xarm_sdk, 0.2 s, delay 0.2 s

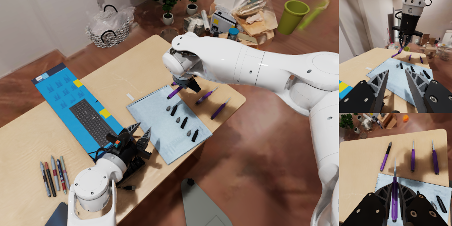R 524 -363 120, 24 -27 -93, -97 -10 -22, 14. L 467 -146 131, 40 -87 -28, -91 -42 0, 36. Camera 155 2 763, 40 -34 -85, -64 -77 0
right.set_servo_cartesian([523.7, -362.8, 120.3, -166.7, -16.3, -88.1])
right.set_gripper_position(142)
left.set_servo_cartesian([467.0, -146.3, 130.5, -179.3, -73.9, -65.9])
left.set_gripper_position(365)

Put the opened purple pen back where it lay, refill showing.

right.set_servo_cartesian([537.0, -465.4, 54.9, -167.0, -14.8, -102.2])
right.set_gripper_position(0)
left.set_servo_cartesian([467.1, -146.4, 130.6, -179.4, -73.9, -65.8])
left.set_gripper_position(371)
